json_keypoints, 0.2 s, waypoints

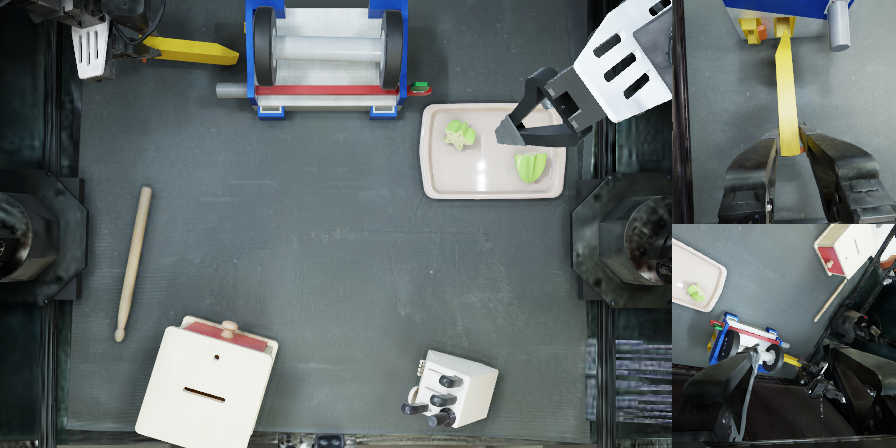R 100 -160 423, -28 37 -89, -51 72 46, 56. L 276 254 85, 1 -50 -86, -100 -2 0, 17. Camera -1 1 854, 3 -1 -100, 1 -100 1
{"right": {"points": [132.9, -204.0, 529.0, 119.0, -187.2, 405.0, 80.0, -132.1, 440.2]}, "left": {"points": [275.1, 314.2, 188.7, 258.0, 253.3, 85.0, 294.7, 254.2, 85.0]}}

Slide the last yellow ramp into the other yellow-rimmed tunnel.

{"right": {"points": [132.8, -203.9, 529.0, 118.9, -187.3, 404.9, 79.6, -131.9, 440.4]}, "left": {"points": [273.2, 308.9, 179.7, 262.0, 249.7, 75.4, 284.2, 250.1, 75.1]}}
